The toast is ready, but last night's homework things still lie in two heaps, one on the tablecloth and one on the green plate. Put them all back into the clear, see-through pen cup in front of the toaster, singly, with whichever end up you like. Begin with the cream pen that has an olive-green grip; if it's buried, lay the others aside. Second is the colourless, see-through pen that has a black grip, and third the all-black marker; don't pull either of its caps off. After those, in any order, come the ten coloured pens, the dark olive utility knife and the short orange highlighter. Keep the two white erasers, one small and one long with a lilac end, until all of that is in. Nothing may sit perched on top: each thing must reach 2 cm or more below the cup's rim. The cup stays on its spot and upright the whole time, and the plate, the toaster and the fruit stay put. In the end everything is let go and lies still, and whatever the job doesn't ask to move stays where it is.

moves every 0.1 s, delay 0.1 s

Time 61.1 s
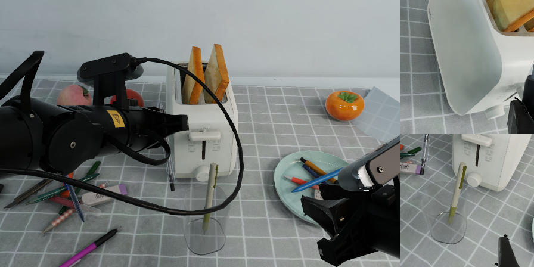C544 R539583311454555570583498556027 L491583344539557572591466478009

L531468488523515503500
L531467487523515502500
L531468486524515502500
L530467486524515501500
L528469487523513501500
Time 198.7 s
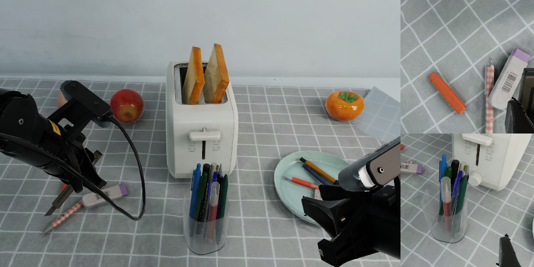C544 R539583310454555570583498556026 L459600337510586550580523444012

L530465494517502488500
L533464494517502486500
L536462494518502484500
L530466496515502486500
L532464496516502484500
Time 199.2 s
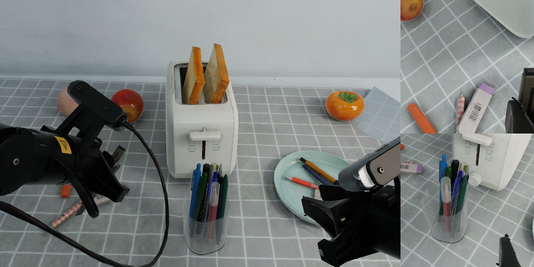C544 R539583310454555570583498556026 L471593333523574563581522445012

L535463495517503482500
L541460495518504479500
L543458496519504477500
L542458497518504475500
L541459497516505475500
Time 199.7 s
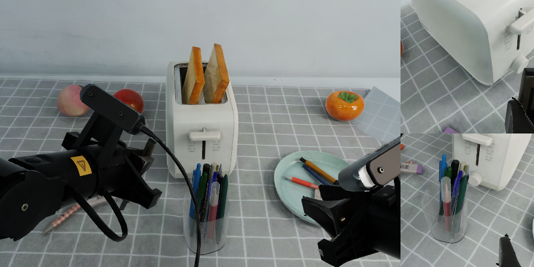C544 R539583310454555570583498556026 L485587331539555574583514445012

L530465498513505481500
L527469498511504484500
L524473497509504485500
L524473497509504486500
L520474498508503487500
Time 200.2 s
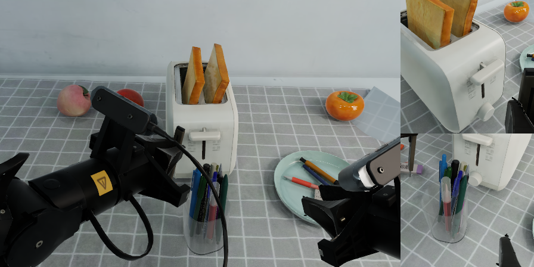C544 R539583310454555570583498556026 L496580330553536577582504442013

L517475498507503488500
L515477498506502489500
L513478498506502490500
L513478498506502491500
L511478498505501491500
